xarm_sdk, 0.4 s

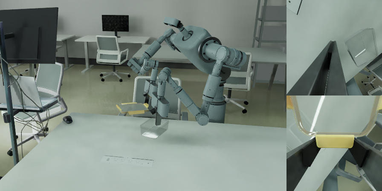R 351 -11 138, 18 -2 -98, 5 -100 2, 65. L 401 289 152, 1 -15 -99, 8 -99 15, 0. Camera 999 1677 879, -32 -88 -34, -94 34 0
right.set_servo_cartesian([351.0, -11.2, 138.0, 178.6, -10.5, 2.9])
right.set_gripper_position(625)
left.set_servo_cartesian([400.7, 288.8, 152.4, 171.4, 0.1, 4.6])
left.set_gripper_position(0)

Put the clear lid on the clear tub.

right.set_servo_cartesian([261.2, 36.2, 144.0, 176.9, -11.6, 28.2])
right.set_gripper_position(231)
left.set_servo_cartesian([398.7, 287.6, 151.6, 171.6, 0.5, 4.6])
